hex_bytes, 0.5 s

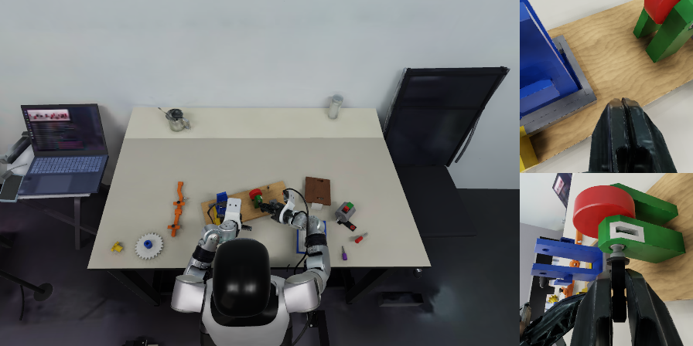R 31 998 546, -78 35 52, 47 87 13, 9. L -52 1005 511, 20 67 72, 98 -8 -20, 0. Camera 1068, 2 82 57, 100 -2 0

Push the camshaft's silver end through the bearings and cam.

81E7EF80380F82D806FFF7397B486281482D8A4FFF
